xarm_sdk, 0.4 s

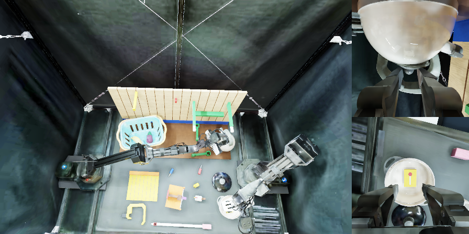R -169 -307 99, -21 -4 -98, -20 98 0, 43. L 210 -307 96, 39 -91 -16, 92 39 0, 21. Camera -216 12 1228, 44 -1 -90, 2 -100 2
right.set_servo_cartesian([-169.3, -307.0, 99.4, 179.8, -12.3, -168.2])
right.set_gripper_position(576)
left.set_servo_cartesian([210.3, -307.0, 95.6, 178.4, 81.0, 111.4])
left.set_gripper_position(280)

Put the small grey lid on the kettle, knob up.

right.set_servo_cartesian([-169.2, -307.0, 99.3, 179.9, -12.2, -168.2])
right.set_gripper_position(587)
left.set_servo_cartesian([211.0, -308.4, 95.5, 177.8, 80.7, 107.4])
left.set_gripper_position(261)
